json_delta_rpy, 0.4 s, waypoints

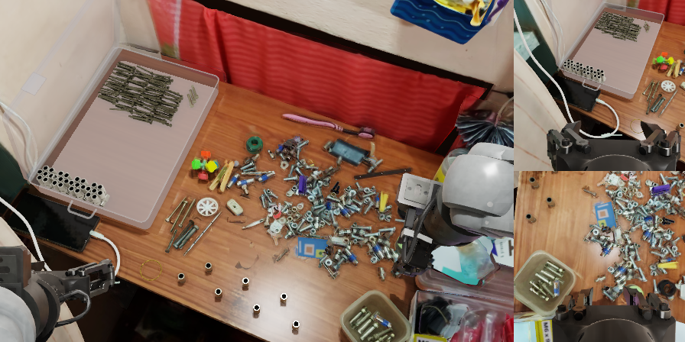R 378 -260 91, 12 7 -99, 88 -46 7, 47. L 420 225 194, 57 -6 -82, -14 -99 -3, 89. Camera 125 22 914, 48 -9 -87, -19 -98 0

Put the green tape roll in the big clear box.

{"right": {"position": {"x": 31.9, "y": -47.1, "z": -27.1}, "rotation": {"roll": 4.5, "pitch": -6.9, "yaw": 9.7}, "grip": 0.54}}
